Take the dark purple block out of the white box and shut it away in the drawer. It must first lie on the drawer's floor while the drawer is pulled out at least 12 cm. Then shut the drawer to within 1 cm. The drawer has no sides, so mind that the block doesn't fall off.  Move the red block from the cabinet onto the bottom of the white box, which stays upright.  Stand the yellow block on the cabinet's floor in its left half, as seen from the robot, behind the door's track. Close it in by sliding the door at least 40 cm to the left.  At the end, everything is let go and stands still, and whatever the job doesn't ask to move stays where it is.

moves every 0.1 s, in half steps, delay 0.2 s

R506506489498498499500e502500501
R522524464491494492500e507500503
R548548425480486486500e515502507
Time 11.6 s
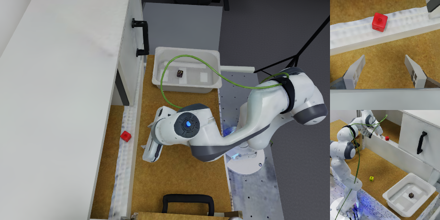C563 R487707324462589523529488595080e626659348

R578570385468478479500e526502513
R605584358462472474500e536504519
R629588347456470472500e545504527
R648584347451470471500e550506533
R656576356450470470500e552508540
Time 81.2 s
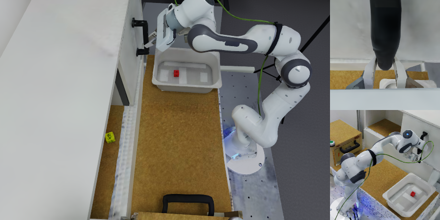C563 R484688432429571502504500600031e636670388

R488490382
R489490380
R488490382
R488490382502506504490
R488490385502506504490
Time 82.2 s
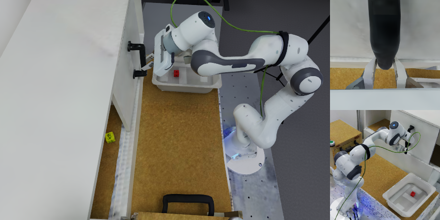C563 R482687397432573501503501600031e640667380

R487490392504506508490
R487490392502506510490
R487490392502506510490
R488490395502506510490
R488490395502506507490
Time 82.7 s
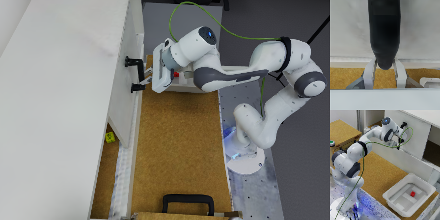C563 R481687376432573501503501600031e640666376

R488490395502506507490
R488490397502506507490
R488490397502506507490
R488490397502506507490
R488490397502506507490
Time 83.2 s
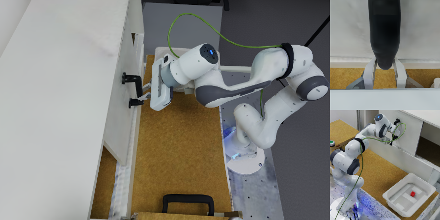C563 R480686359432573501503501600031e639664373

R488490397502506507490
R488490397502506507490
R488490400502506507490
R488490400502506507490
R488492400501506506490
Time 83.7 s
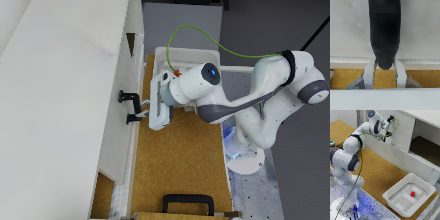C563 R479686340431573501502501600031e636662368

R489492412502506504490
R490492430502506504490
R490492448502506504490
R491492470502506504534
R493494484502508504534
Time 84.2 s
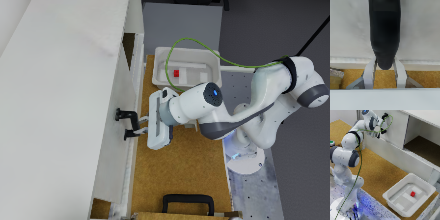C563 R478685323431572501502501600031e632661364

R493494492502508504527
R498494499505506504507
R503492503505506504500
R506490502505506504500
R507492503503504503500
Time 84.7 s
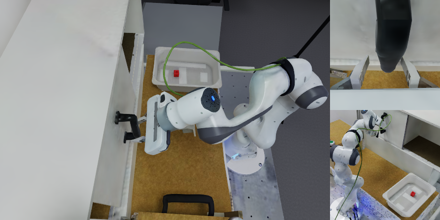C563 R477686321431572501503501600063e630660362

R529474503502504501516
R550456505502502501516
R576432505501502498507
R596418506
R586432505
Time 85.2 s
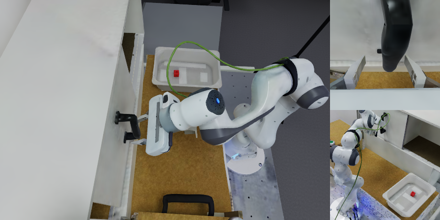C563 R480680320429570503505500600079e632661363

R569452504
R542482503
R523502500
R511510499
R508512496
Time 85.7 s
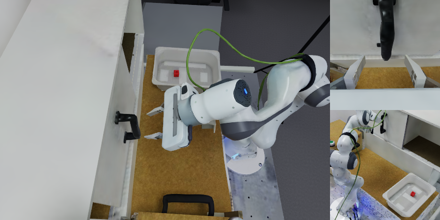C563 R490669321428569504506500600079e639663366

R508512496
R508512496
R507510495
R505508497
R503506497
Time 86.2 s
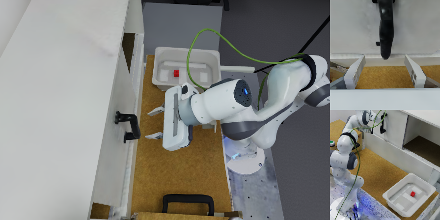C563 R491670321429570505506499600079e639663366

hold
hold
hold
hold
hold
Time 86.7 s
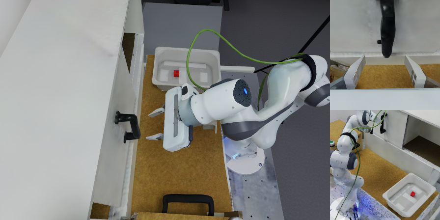C563 R492670320430571504506500600079e639663366

hold
hold
hold
hold
hold
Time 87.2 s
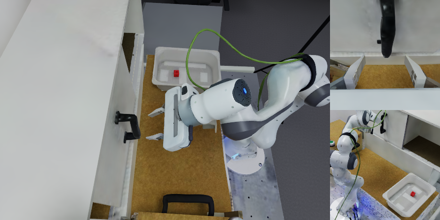C563 R491671321430571504505500600079e639663366

hold
hold
hold
hold
hold
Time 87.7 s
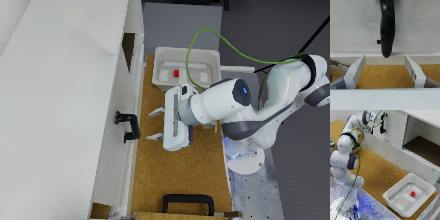C563 R491671320430571504505500600079e639663366

done
